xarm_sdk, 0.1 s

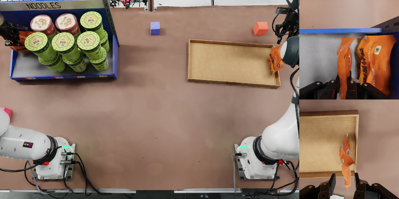R 575 -726 154, -58 5 -82, -10 -99 1, 40. L 566 748 175, 6 2 -100, 100 1 6, 15. Camera -91 13 1034, 35 1 -94, 0 -100 -1
right.set_servo_cartesian([574.6, -726.5, 154.3, 179.5, 35.3, -6.3])
right.set_gripper_position(381)
left.set_servo_cartesian([566.0, 747.9, 175.0, 176.4, -0.9, 90.8])
left.set_gripper_position(141)

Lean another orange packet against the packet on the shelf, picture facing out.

right.set_servo_cartesian([574.6, -726.3, 154.1, 179.5, 35.3, -6.4])
right.set_gripper_position(375)
left.set_servo_cartesian([571.2, 744.5, 172.2, 175.9, 0.3, 91.1])
left.set_gripper_position(0)
